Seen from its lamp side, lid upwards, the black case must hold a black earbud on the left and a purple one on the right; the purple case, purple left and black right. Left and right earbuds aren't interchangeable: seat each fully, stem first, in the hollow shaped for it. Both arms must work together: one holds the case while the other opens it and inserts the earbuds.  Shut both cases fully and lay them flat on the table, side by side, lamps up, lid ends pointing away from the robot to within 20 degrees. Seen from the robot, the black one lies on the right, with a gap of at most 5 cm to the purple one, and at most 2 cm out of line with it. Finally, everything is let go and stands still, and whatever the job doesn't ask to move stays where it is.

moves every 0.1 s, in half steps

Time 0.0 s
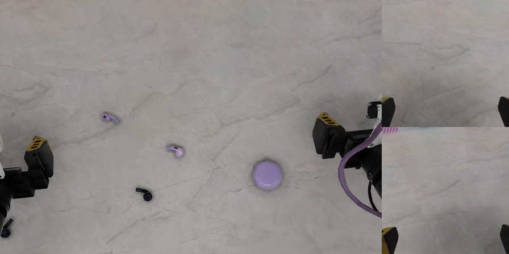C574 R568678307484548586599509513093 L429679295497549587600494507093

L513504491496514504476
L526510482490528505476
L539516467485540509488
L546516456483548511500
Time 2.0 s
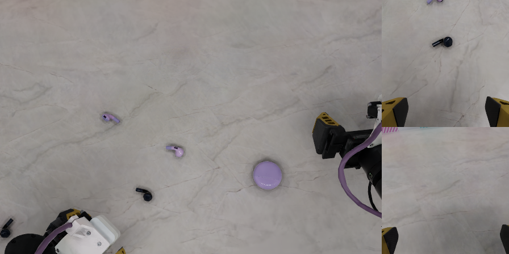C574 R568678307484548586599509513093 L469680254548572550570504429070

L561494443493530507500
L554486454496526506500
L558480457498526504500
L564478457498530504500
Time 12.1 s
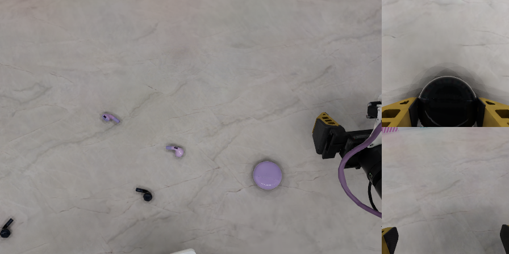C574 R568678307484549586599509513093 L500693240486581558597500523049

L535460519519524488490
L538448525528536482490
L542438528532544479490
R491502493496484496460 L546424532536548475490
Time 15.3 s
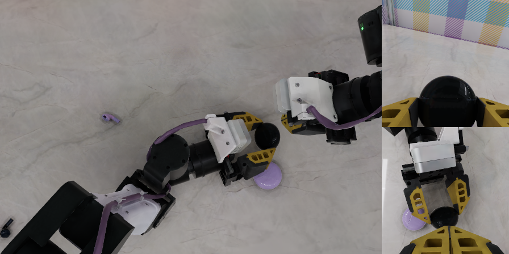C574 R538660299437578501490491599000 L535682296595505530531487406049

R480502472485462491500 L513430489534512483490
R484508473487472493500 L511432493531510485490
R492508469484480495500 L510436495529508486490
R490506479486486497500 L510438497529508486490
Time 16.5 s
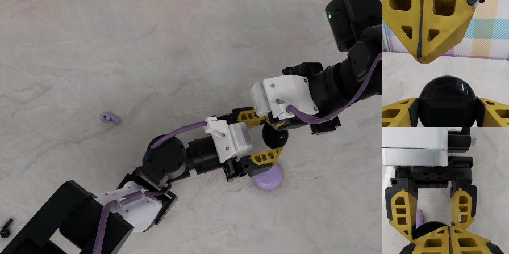C574 R533662300441580492474491596000 L537674295597493525525499403049

R498512474484496499500
R498512474484496499500
R496512474484496499500
R498508474486498499500
R498502478488498499500
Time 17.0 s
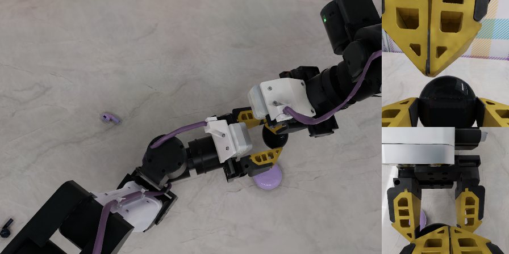C574 R533663299442580488473495596000 L537674295597493525525499403049

R499498484492498499500
R501498490
R498498496
R498496500
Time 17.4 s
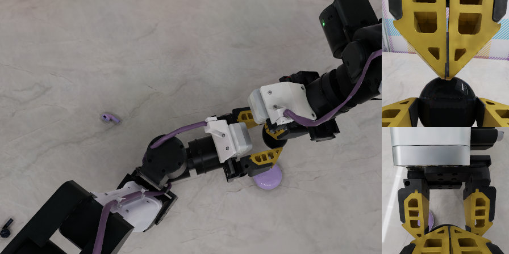C574 R533664297443580485472498596000 L537674295597493525525499403049

R498496502
R498496504
R498496504
R498496504
R498496504
R498496504
R498498502
hold
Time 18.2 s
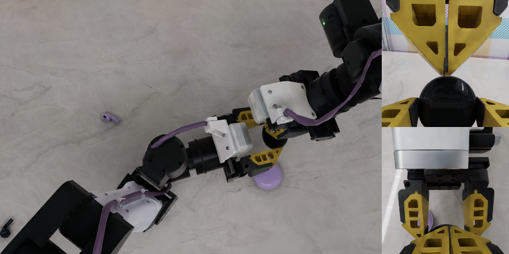C574 R533663297442580485472498596000 L537674295597494525525499403049

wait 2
R498516498496502504500
R497530494489502507500
R497538494491502507500
R498542494492502503500
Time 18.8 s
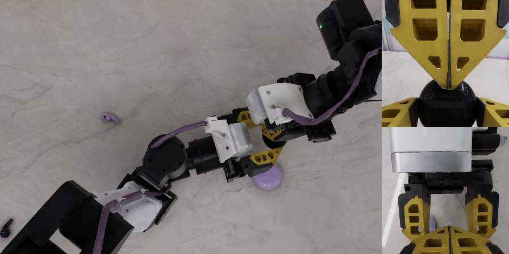C574 R532665296440578482472500596000 L537674295597494525525499403049

R506536498
R510526505
R516524505
R520522506
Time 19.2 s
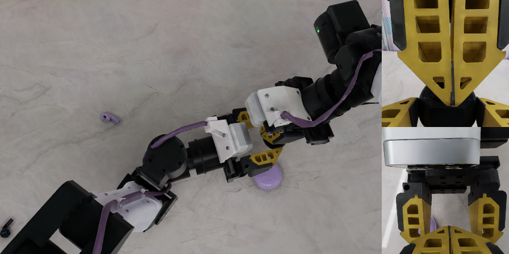C574 R532667295440578481472502596000 L537674295597494525525499403049

R524522506
R530520506
R532518507
R532514505
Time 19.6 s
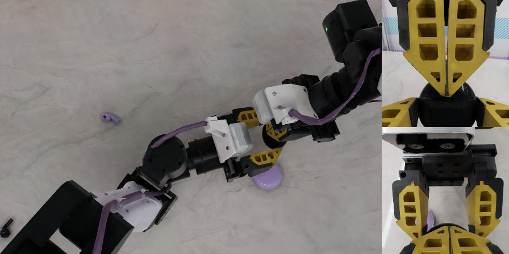C574 R535668297439578482472500596000 L537674295597494525525499403049

R530514502
R530512500
R526512500
R526512500 L500496500
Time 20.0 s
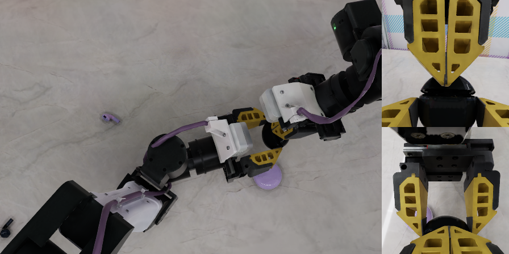C574 R537668298438577482472499596000 L537675295597495525525498403049

R528510500 L500494500
R528512500 L500494500
R530512500 L500494500
R526512500 L500494500
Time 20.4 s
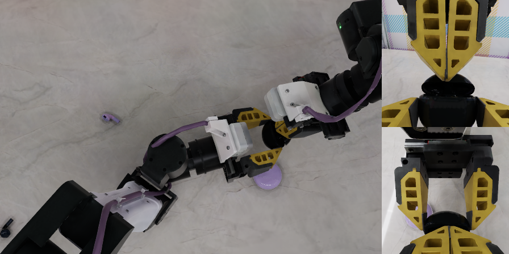C574 R538668298438576482472499596000 L537675295597495525525498403049

R522512500496502496500 L500494500
R518512497496502496500 L500494500
R516512497496502496500 L500494500
R516512497496502496500 L500494500
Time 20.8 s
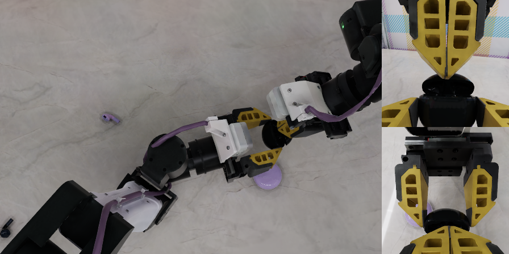C574 R539668298438576482472499596000 L537675295597495525525498403049

R516514497496502496500 L500494500
R514514497496502496500 L500494500
R510512495496500496500 L500494500
R506510495496500496500 L500496500
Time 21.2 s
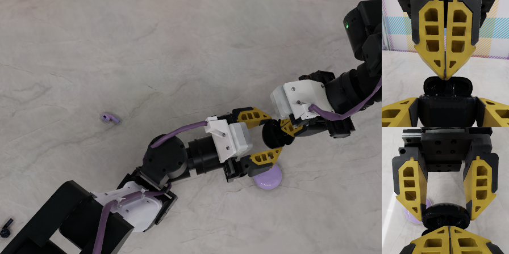C574 R540669299438577483473500596000 L537674295597493525525499403049

R505508492
R502504494 L500504500
R502504494
R502504494 L500504500
R502504494 L500504500
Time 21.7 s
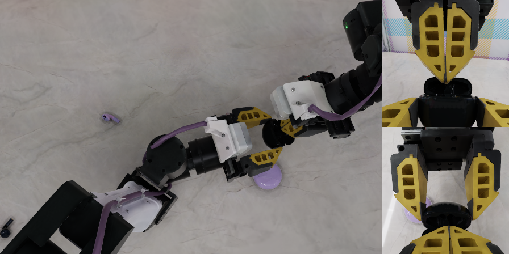C574 R540669299438577482473500596000 L537674295597493525525499403049

R502504494
R502502496
hold
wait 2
R506488495496500498500
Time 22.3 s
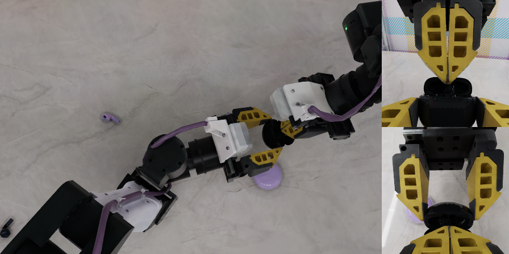C574 R540670298439577482472501596000 L537674295597494525525499403049

R509478491494500496500
R507468517500514496500
R502458550510526497500
R491448563518534501500 L480502522498502502490
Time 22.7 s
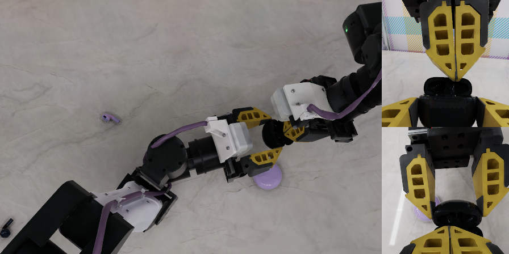C574 R541669297441578480477508597000 L537674295597494525525499403049

R482440571526538504500 L460506545496506502490
R476434574534538507500 L447508562494510503490
R456430567537536513536 L440512571494508503490
R439428557537534519536 L447534564487510507490
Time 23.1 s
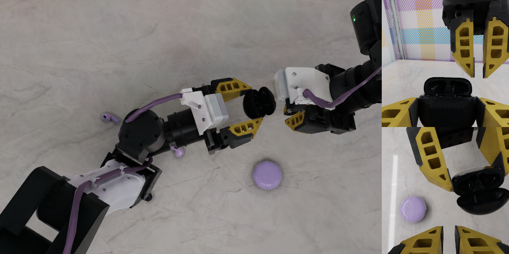C574 R541666302441580493493503600012 L529668306596489527527503404049

R423428554536530523522 L458554549481512508490
R408434547538528527500 L460560549479510510490
R398438544538526531500 L460558551479508510490
R395442537537524535500 L457550555481506508490
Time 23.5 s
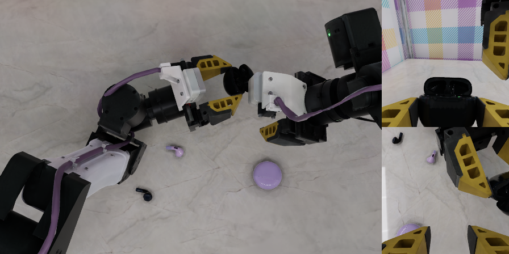C574 R529666300438578507506496600035 L520668318596489526527504404049

R390446539537522539500 L453548562483506507490
R390452539537522543500 L451552562481506506490
R392454541536520545500 L453554558481506506490
R399460536534516545500 L471556534479506508490
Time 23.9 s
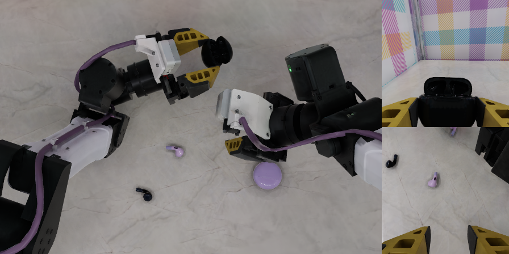C574 R517673297432572515516494599035 L511667329595487528529507404049

R405462532530514545500 L489556511477508508490
R411466527529512542500 L504556496477508508490
R420480522523508540500 L511554493479508506490
R430492516517506536500 L508550495479508506490
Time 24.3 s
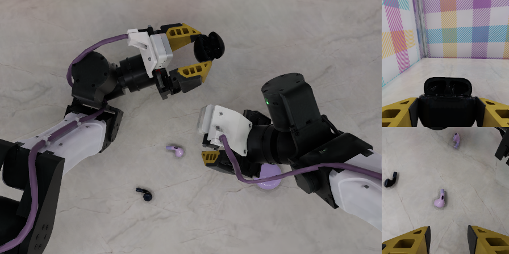C574 R508679294427565520522495597035 L509668331595489528529505404049

R441500515513504533500 L508550495481508506490
R448488518514502529500 L508546495481506506490
R450478520516502529500 L506534495488504505490
R452470522518500530500 L504516496492502501490
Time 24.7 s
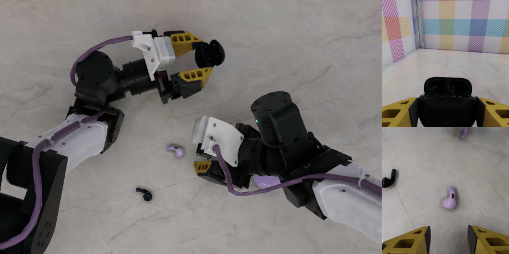C574 R506687292425563520525499597035 L509674330596493526526499404049

R456472518516500529500 L504504496
R458472519516500527500 L504498498
R458468519516498527500
R458458521518496526500
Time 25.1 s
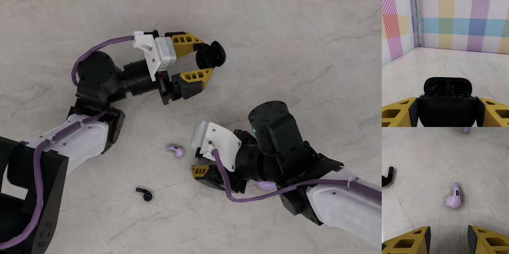C574 R505690291424562521528502596035 L510674330596493526526497403049

R460458521518496524500
R462460517516496523500
R465468515514496523500
R467470513514496521500
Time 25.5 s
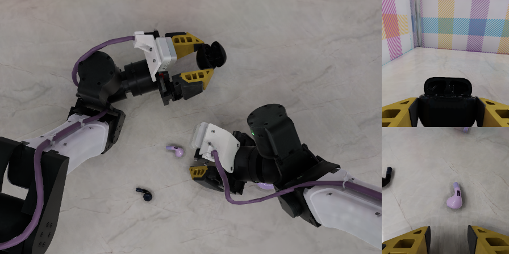C574 R504692291424561521529503596035 L510674330596493526526497403049

R467464515514494521500
R464454519516494521500
R464450519518494522500
R464450519518494522500
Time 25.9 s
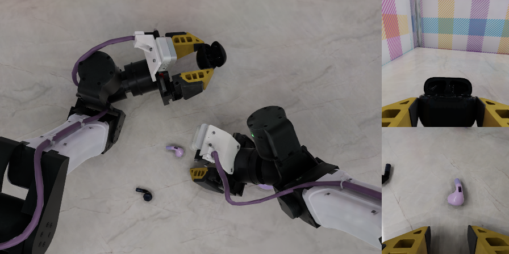C574 R504693290424561521529503596035 L510674330596493526526497403049

R464452519518494522500
R466452519516494521500
R468456517516494519500
R475462516515494517500
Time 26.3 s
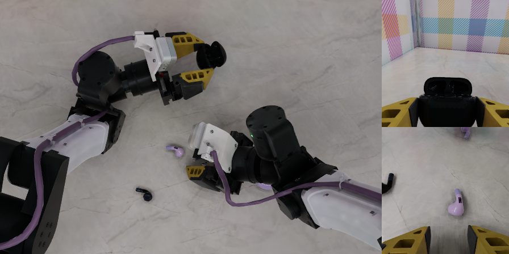C574 R502691291421557522528502596035 L510674330596493526526497403049

R479468514513496513500
R485476513509498509500
R491482511507498507500
R495488510506500502500
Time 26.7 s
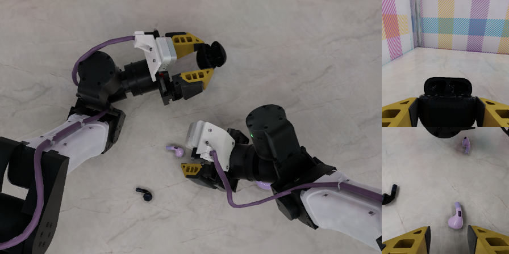C574 R500688292418553522526500596035 L510674330596493526526497403049

R497492508
R499496508
R500496506
R500496506
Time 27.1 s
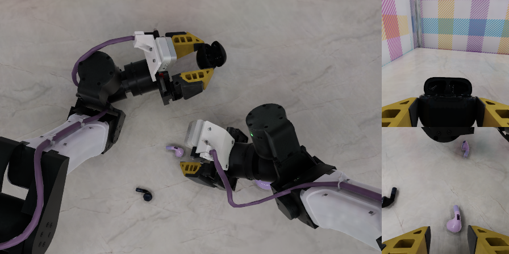C574 R500688292418552523526499596035 L510674330596493526526498403049

R502498504
hold
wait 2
R494510505500500500494
R487516511500500500494
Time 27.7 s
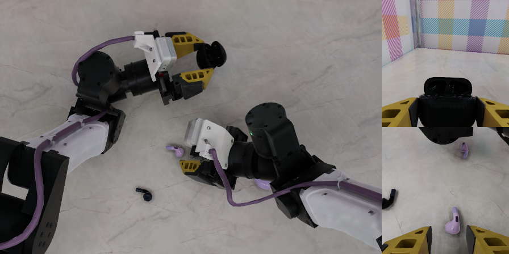C574 R499688293417551523526499597031 L510674330596493526526498403049

R483522513
R483522509
R485516507502500500500
R489514507
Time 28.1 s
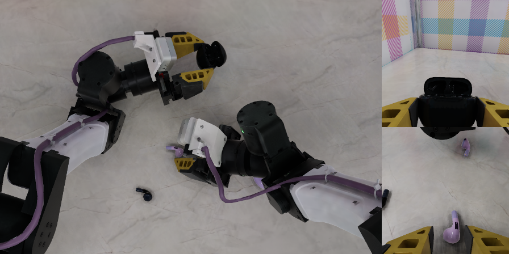C574 R497691294417552522525499597030 L510674330596493526526498403049

R494516505
R496520504500500500500
R498518504
R498510504
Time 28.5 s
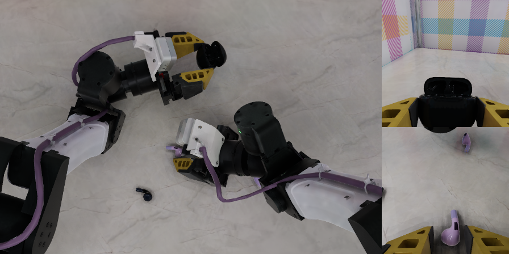C574 R496693294418552522525499597030 L510674330596493526526498403049

R498504502
hold
hold
hold
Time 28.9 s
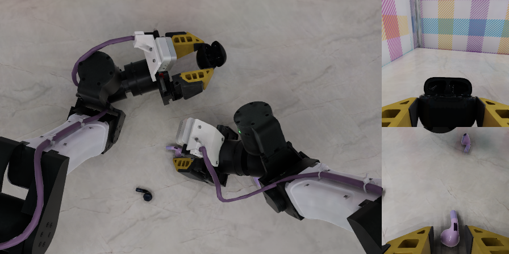C574 R496693295417552522525499597030 L510674330596493526526498403049

hold
hold
hold
hold
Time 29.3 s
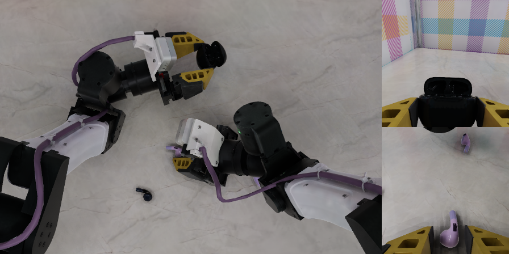C574 R496693295417552522525499597030 L510674330596493526526498403049

hold
R500502500500500500491
R500502500500500500491
R500502498500500500483
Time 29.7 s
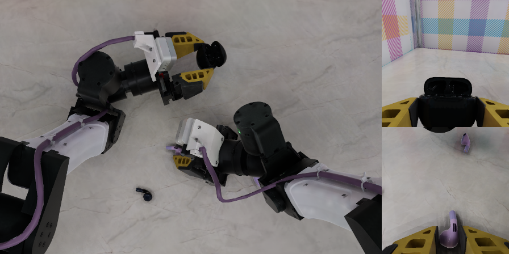C574 R496693295417552522525499597018 L510674330596493526526498403049

R500500498500500500485
R500500500500500500488
R500500498500500498489
R500500498500500498493
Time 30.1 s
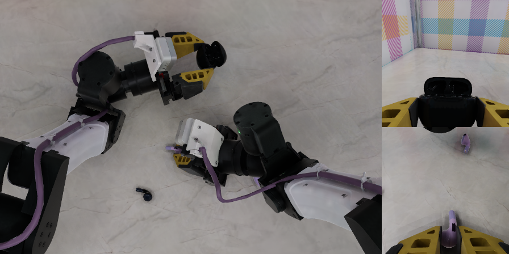C574 R496693295417552522525498597015 L510674330596493526526498403049

R500500500500500498493
R502500500500500500493
hold
R511506493493502493490
R517510485487502487490
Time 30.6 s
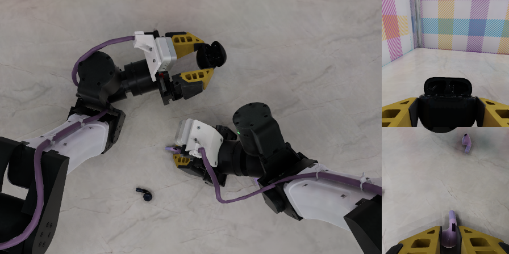C574 R496693295417552522525499597015 L510674330596493526526498403049

R533510469478500474490
R548512450469498461490
R563492441469496459490
R571472438473496462490
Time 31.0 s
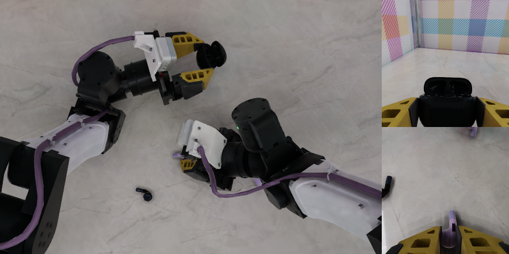C574 R500692290424563516525505597015 L510674330596493526526498403049

R575456440477494468490
R577442448482494472490
R582440453486496477490
R584442453486496477490
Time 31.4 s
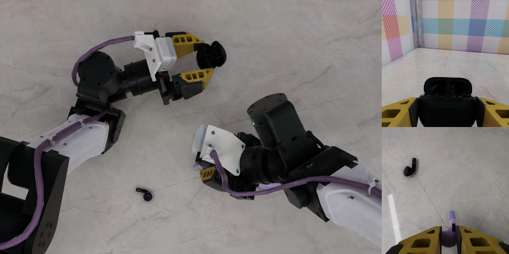C574 R510683284432572511524508597015 L510674330596493526526498403049

R566458457488496481490
R566458457488494481490 L514500479502508500490
R572456456486494481490 L530498458504516500490
R584444453486496481490 L543496437504522498490
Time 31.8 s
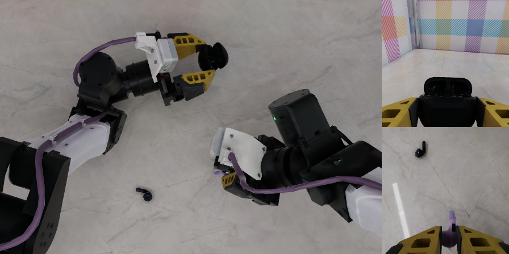C574 R518677281438578507523510597015 L512673328597492523523499403049

R567450461489496485490 L539498443502520500490
R568450457487494483490 L541502435500520500490
R574454456486494479490 L542502431498518500490
R588446457484494477490 L544498423498516500490
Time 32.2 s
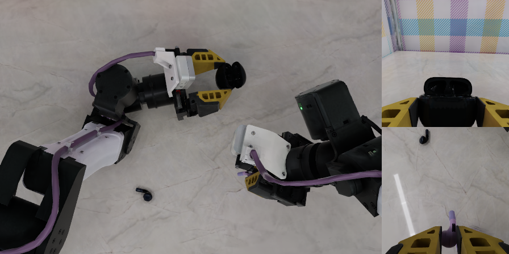C574 R527670279444582505523510597015 L519675319599492514514499401049

R574454460488496481490 L537492439500512500490
R571454470488498479490 L539480437502514500490
R574456480486500475490 L539468437504514498490
R583446495486502473490 L544466427504516498490
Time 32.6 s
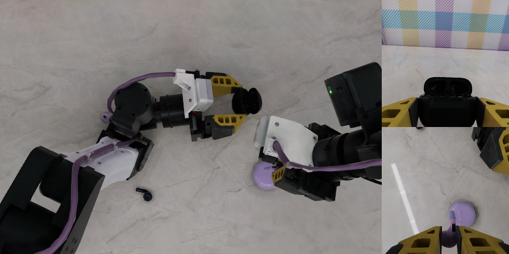C574 R536661281451587506525508596015 L526680309600494507507495400049

R567462491486502479490 L535458443506512497490
R556484499480502474490 L539448441508516497490
R549498510476504470490 L539444439508520495490
R548494528479508468490 L542446433508524495490
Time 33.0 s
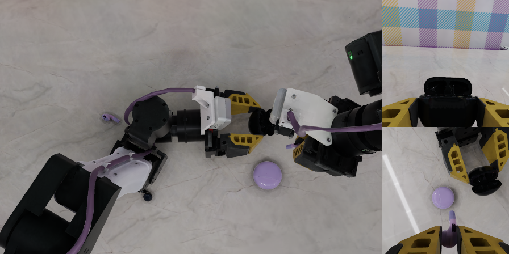C574 R542656288461592506529506595015 L532680301600495498498495400049

R530498527484506475490 L530450448506518497490
R515506513486502481490 L515454467506512497490
R502512504485500485490 L501454488506506497490
R503512492485500489490 L494454496506502497490
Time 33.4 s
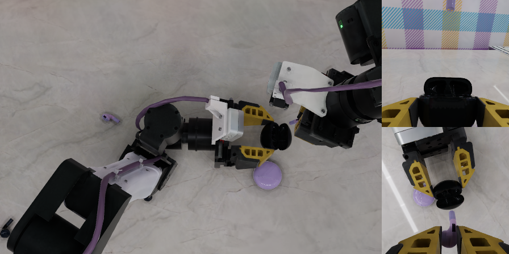C574 R544656296468594507531503595015 L536680296600494492492495400049

R500516478485500491490 L494454498506502497490
R501518468485502493490 L494454498506500497490
R499522468482502495490 L494458500504500496490
R499526468482502495490 L496472500
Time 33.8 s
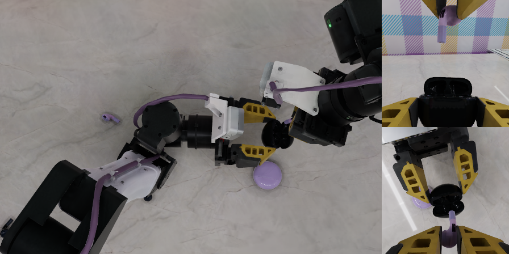C574 R542657297470595506530503595015 L536675295599493491491498400049

R502526470482502495490 L498490500
R502528470484502495490 L498506498
R502530470484502495490 L498510500
R501534468484502495490 L500506502
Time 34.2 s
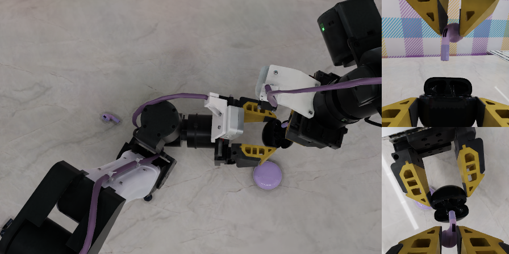C574 R541659296470595505529504596015 L536674295599493491491498400049

R502532470484502497490 L500504500
R504528474486504497490 L500504500
R506524476486504497490 L500504502
R506520476486504497490 L500504502
